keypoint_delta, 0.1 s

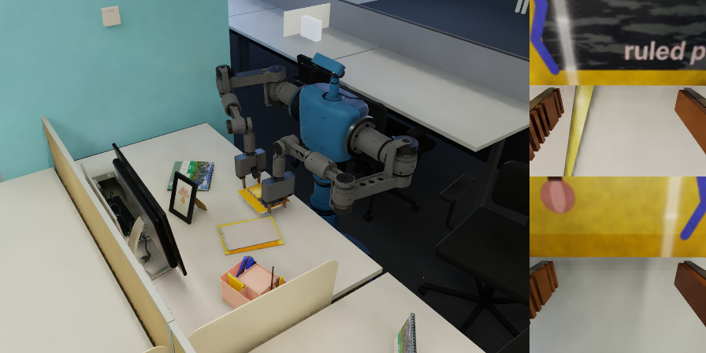R -59 1220 1728, 3 100 -4, -85 0 -53, 68. L 51 1218 1553, -2 100 3, 85 0 53, 67. Camera 1269, 0 56 83, 100 0 0

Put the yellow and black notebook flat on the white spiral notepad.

R492502465512499485499498489 L484502458505499498493499500
